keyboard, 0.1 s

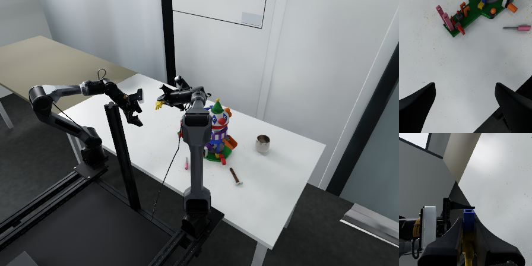R -171 664 1051, -79 42 46, 52 84 13, 13. L -283 753 1035, 43 87 22, 18 15 -97, 86. Camera 948, 0 63 77, 100 -1 0

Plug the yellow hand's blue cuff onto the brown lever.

R> d9 r10 s4 e2 j2 x13 L> d3 r2 w3 q2 l1 x1
